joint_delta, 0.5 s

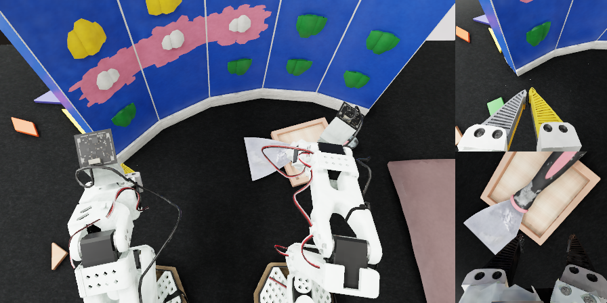R joints 8 -14 39 48 -115, 193 -153 59, 30 -3 -95, -56 -82 -15, 44. L joints -16 -84 55 70 -88, 151 133 144, 73 14 -66, 17 -98 -2, 0. Camera -12 3 573, 42 -3 -91, -1 -100 2

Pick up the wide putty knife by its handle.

R529704234621329499 L457588362495506500
